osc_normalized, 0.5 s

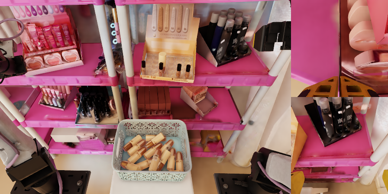R 276 -339 501, 83 0 -56, 0 -100 -1, 94. L 387 524 328, 70 22 -68, 32 -95 2, 2. Camera -168 -4 740, 70 4 -71, 3 -100 -3

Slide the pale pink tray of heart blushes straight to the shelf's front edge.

[0.000, 0.000, 0.000, 0.000, 0.000, 0.000, -1.00, 0.054, 0.138, -0.010, -0.010, 0.015, -0.275, 1.00]
